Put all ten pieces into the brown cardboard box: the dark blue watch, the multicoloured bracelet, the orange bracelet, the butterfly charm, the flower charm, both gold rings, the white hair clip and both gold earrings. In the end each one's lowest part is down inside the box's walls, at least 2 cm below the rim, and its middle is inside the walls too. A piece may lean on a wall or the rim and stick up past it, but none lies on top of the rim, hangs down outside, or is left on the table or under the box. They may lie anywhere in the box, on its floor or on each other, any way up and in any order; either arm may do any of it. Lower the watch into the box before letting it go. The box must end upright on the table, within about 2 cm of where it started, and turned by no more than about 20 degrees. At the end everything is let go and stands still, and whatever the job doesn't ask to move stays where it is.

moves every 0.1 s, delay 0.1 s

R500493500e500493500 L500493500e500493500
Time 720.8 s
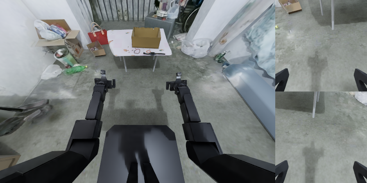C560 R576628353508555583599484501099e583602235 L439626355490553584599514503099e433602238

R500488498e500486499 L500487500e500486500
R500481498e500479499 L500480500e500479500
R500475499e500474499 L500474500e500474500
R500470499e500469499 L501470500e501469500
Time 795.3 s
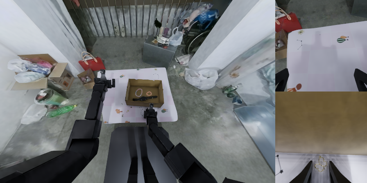C560 R525670303504565576600500495021e565608212 L437628352490553584599515502099e430605235

R498502502499502501484
R498502502499501501484
R498502502499501501484
R499482499
R499462496
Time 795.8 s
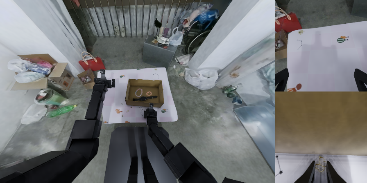C560 R526670303505566575600499494017e565608212 L437628352490553584599515502099e430605235

R497463499
R495476499504500503490
R498491499
R499496497
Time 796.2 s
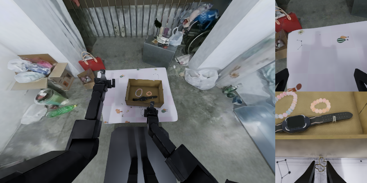C560 R526662303506567574600500492017e566608210 L437628352490553584599515502099e430605235

R499495497
R499495497
R499495498
R499496500
R500497500
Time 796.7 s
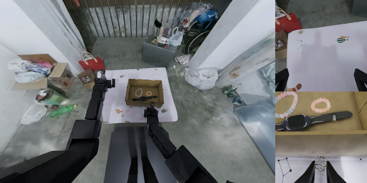C560 R525661303505567574600501492017e566608210 L437628352490553584599515502099e430605235

hold
hold
hold
hold
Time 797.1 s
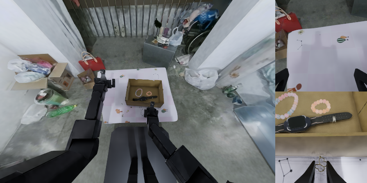C560 R525661303505566575600501492017e566608209 L437628352490553584599515502099e430605235

hold
R501483495498501500490
R501466491496502500490
R500447495497504502490
R501439501497505503490
R506443521499505504490
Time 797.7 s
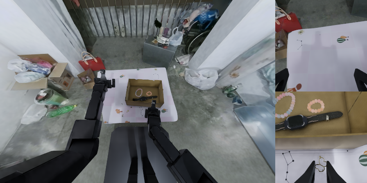C560 R527649298510573567599497488017e567608208 L437628352490553584599515502099e430605235

R512453537499505503490
R515474549501505500490
R515488555504506501490
R511507544499505501490
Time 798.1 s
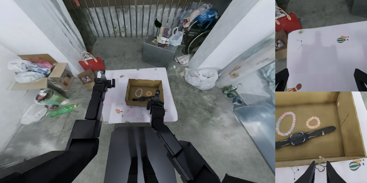C560 R530635308511575565599500483017e567608216 L437628352490553584599515502099e430605235

R506513524496503499490
R502514525497503500490
R499518530498504502490
R502522539497505501490
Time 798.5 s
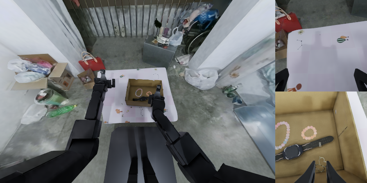C560 R534640318513577563598500480017e567609225 L437628352490553584599515502099e430605235

R501514528498503501490
R500517524497503501490
R500522526496504502490
R501528533496504501490e489495537
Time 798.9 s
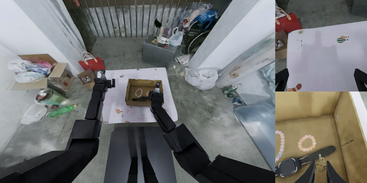C560 R535646327515578561597500476017e565608233 L437628352490553584599515502099e430605235

R500514527498503501490e494495530
R500517522497503500490
R500523521497503501490
R499528522495503502490
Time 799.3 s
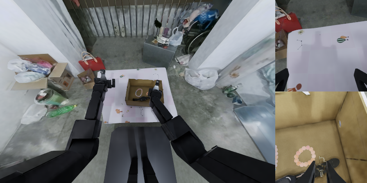C560 R537653336517579559596500473017e563607242 L437628352490553584599515502099e430605235

R499519522497503502490
R498515517498503502490
R496515511497503502490
R495513509497502502490e495494519
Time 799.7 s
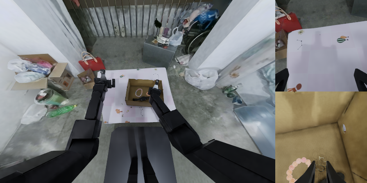C560 R539661343518581556596499471017e561605249 L437628352490553584599515502099e430605235

R494509510498502502490e497493519
R496505511
R499506509
R498508507498501501490
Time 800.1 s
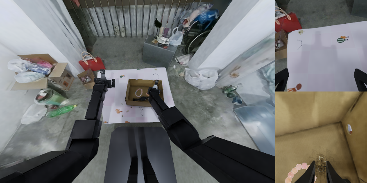C560 R539664345518581555595500469016e560604253 L437628352490553584599515502099e430605235

R498507508
R497504509
R495501507499502502515
R493500504499501502515
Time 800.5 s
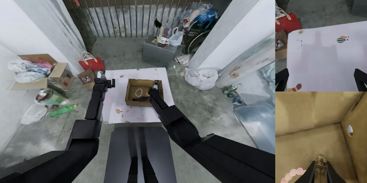C560 R540667346519582554595499469017e560603255 L437628352490553584599515502099e430605235

R492498505499501502513e497496509
R492498505e497496509
R493496507
R495497505
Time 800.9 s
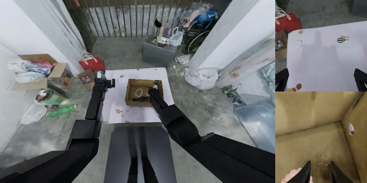C560 R540667346518583553594500467029e560603257 L437628352490553584599515502099e430605235

R495500500
R496501499
hold
hold
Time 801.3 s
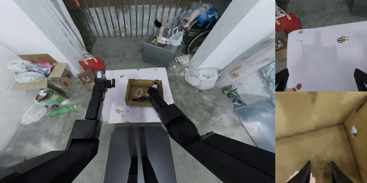C560 R539667347518583553595500467029e560603257 L437628352490553584599515502099e430605235

R498499501
R498499501
hold
hold
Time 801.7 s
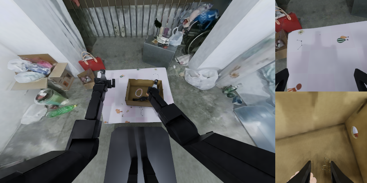C560 R538667347518583553595501468029e559602258 L437628352490553584599515502099e430605234

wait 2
R501487496 L507502486498503500500
R502475492 L514504473496507499500
R503468497504499500500 L514504471497507499500
R510470492503499500500 L514504470497507500500
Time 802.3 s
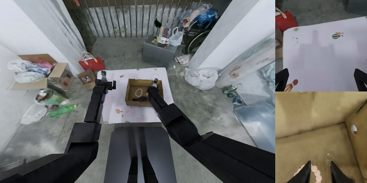C560 R536661346517584552595501468029e560603257 L440629347495556583599513497099e430606230

R516473485 L515500471497508500500
R515468486 L518500466497509499500
R510475491 L513501475498507499500
R510475491 L513500476498507500460
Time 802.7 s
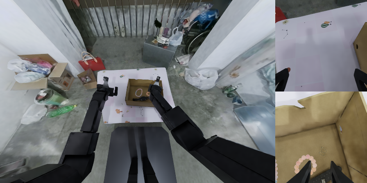C560 R538651343517584552595501468029e566604253 L446632335504560580598511486099e428605221

R514474485 L516500473497508500460
R518470482 L520503465496509499460
R515478488 L514504474497507499475
R517480486 L513504477497507500491
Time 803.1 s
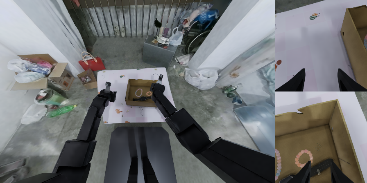C560 R541642339517584552595501468029e571604250 L452634325512564576597510476045e426604213

R522481480500500499500 L517506475497508500500
R529479476 L522509468496509499500
R522485484 L516509474496506499500
R521486484 L515508479497506500500
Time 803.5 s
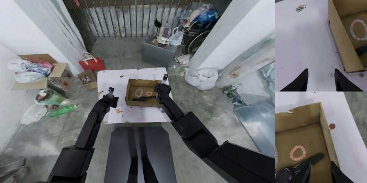C560 R547635333517584551595501468029e578603246 L458637315519568571594508467040e424603207

R525488480 L519510478497508500500
R535486476500500499500 L523516471496509500500
R528490481 L515513478497506500500
R528488485 L513515481497505501500
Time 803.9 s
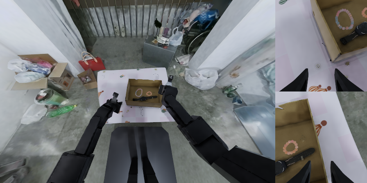C560 R554632327517585551595500469029e585602241 L465642307526570566591505459040e424602203

R530490483 L516519480496507501500
R539491478500501500500 L521526472494508501500
R532493483 L513524478495505501500
R517492492 L511526481495505501500
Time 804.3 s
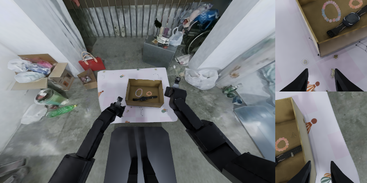C560 R563630321516585550595501468029e593600235 L472647301531572562587504451040e424601201

R506494496 L511527484496506501500
R506495496 L511529484495505501500
R506496496e508495499 L508525487495504501500
R506496496e509495499 L507519490497504501500
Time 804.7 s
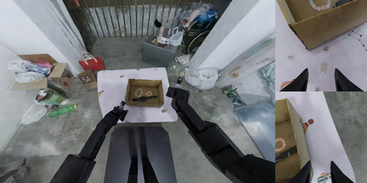C560 R564630320516585550595502468029e595600234 L476655295535575556584502446040e424601201

R507495497 L504516494498502501500
R504496498 L502514500
R501499498 L501512502
R502501497 L501510504
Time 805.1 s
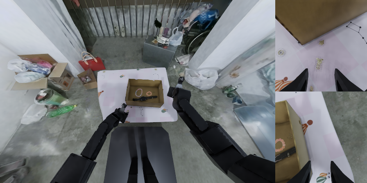C560 R565628320516584551595502468029e596599234 L476660293536576554583501444040e424601202

R501501498 L502509504
L503510503
L504510503
L504507502
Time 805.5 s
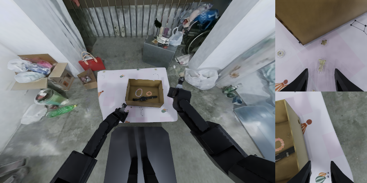C560 R566629320516584551595501468029e597599234 L476663295535576554583502444040e424602203

L505504501
L504501501
L505501501
L504501501
L505501501
L504501501
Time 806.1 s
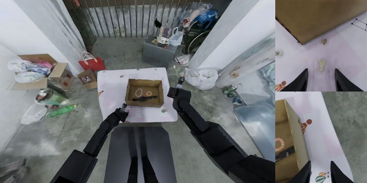C560 R566629320516584551595501468029e597599234 L476665295535577554583502444040e425602204

hold
hold
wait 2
L501504503
L502508505
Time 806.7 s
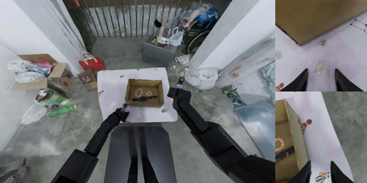C560 R566629320516584551595501468029e597599234 L477665295535577554582502443040e425603205

L503510505
L502509503
L501508501
L500507502
